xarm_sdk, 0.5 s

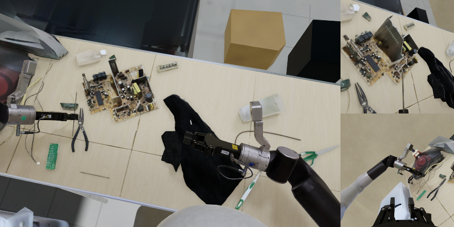R 338 57 294, 5 99 10, 67 4 -74, 25. L 372 443 145, 38 -59 -71, -14 -80 59, 2. Camera 116 61 1036, 35 8 -93, 22 -98 0
right.set_servo_cartesian([338.2, 57.2, 293.6, -82.7, -41.6, -7.8])
right.set_gripper_position(312)
left.set_servo_cartesian([372.5, 443.5, 144.6, 140.5, -22.5, 7.7])
left.set_gripper_position(22)

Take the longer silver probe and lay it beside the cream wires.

right.set_servo_cartesian([338.2, 57.2, 293.5, -82.7, -41.5, -7.8])
right.set_gripper_position(316)
left.set_servo_cartesian([394.9, 578.5, 47.1, 174.0, -3.9, 2.0])
left.set_gripper_position(0)
